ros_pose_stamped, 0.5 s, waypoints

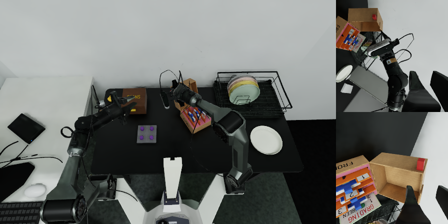R 445 -58 239, 56 2 -83, 79 28 54, 33. L 284 146 424, 67 -69 -27, 50 15 85, 23. Camera -167 10 1078, 51 -2 -86, -5 -100 -1
right_pose: {position: {x: 0.4447, y: -0.0582, z: 0.2391}, orientation: {x: 0.570, y: 0.767, z: 0.184, w: 0.229}}
right_gripper: {position: 0.0331}
left_pose: {position: {x: 0.2838, y: 0.1457, z: 0.4241}, orientation: {x: 0.646, y: 0.467, z: 0.088, w: 0.597}}
left_gripper: {position: 0.0230}

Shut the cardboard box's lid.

right_pose: {position: {x: 0.4900, y: -0.0344, z: 0.2045}, orientation: {x: 0.530, y: 0.794, z: 0.124, w: 0.270}}
right_gripper: {position: 0.0338}
left_pose: {position: {x: 0.2839, y: 0.1456, z: 0.4242}, orientation: {x: 0.646, y: 0.466, z: 0.088, w: 0.597}}
left_gripper: {position: 0.0242}
